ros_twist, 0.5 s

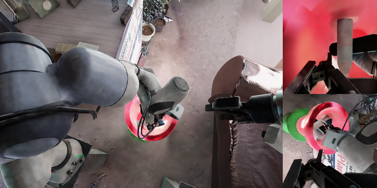R 324 -191 541, -10 62 -78, -11 77 63, 88. L 312 -5 215, -23 18 -96, 83 56 -9, 59. Camera 124 -16 1041, 34 13 -93, 35 -94 0

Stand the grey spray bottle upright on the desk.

right_twist: {linear: {x: 0.000, y: 0.000, z: 0.000}, angular: {x: 0.00, y: 0.00, z: 0.00}}
right_gripper: {position: 0.088}
left_twist: {linear: {x: 0.000, y: 0.000, z: -0.018}, angular: {x: 0.00, y: 0.00, z: 0.01}}
left_gripper: {position: 0.059}
